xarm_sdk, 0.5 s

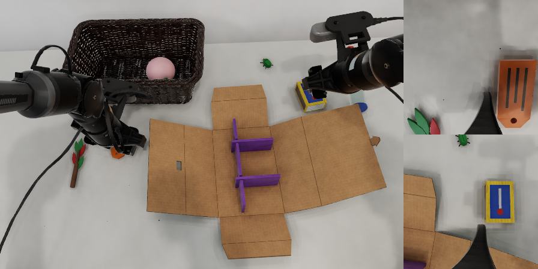R 407 -207 111, 48 8 -87, 17 -98 0, 62. L 345 205 13, 13 -4 -99, -32 -95 0, 47. Camera 6 11 625, 50 4 -86, -1 -100 -5
right.set_servo_cartesian([407.2, -207.3, 111.1, 179.9, -29.1, 10.1])
right.set_gripper_position(526)
left.set_servo_cartesian([344.7, 205.4, 13.0, -179.8, -7.8, -18.8])
left.set_gripper_position(400)

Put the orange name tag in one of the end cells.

right.set_servo_cartesian([407.1, -207.3, 111.0, 179.9, -29.0, 10.1])
right.set_gripper_position(529)
left.set_servo_cartesian([350.2, 204.5, 13.1, -179.5, -8.8, -19.3])
left.set_gripper_position(399)
